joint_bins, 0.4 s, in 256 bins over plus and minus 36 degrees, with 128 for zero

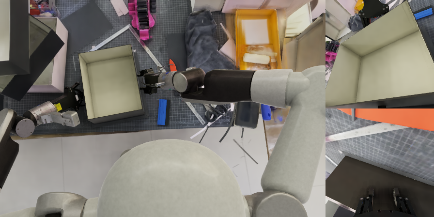R joints 94 26 -122 -97 -127 -18 -10, 411 70 69, 21 59 -78, -92 -16 -37, 40. L joints 23 68 3 -100 -3 -19 -31, 379 286 53, 53 -62 -58, -80 -14 -58, 0. Camera 126 3 1062, 18 0 -98, -2 -100 0

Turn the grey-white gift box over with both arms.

130 131 125 129 127 129 125 146 132 131 124 133 125 125 128 0
